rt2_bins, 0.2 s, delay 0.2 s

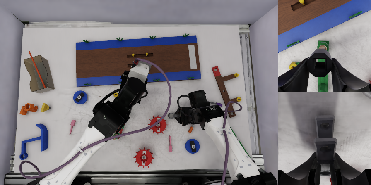R 309 -197 16, -2 6 -100, -100 -2 2, 14. L 428 5 176, 66 -24 -71, -35 -94 -1, 26. Camera 310 -6 841, 13 -1 -99, 0 -100 1

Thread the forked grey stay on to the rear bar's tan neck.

0 128 128 128 128 128 128 255 128 128 128 128 128 128 213
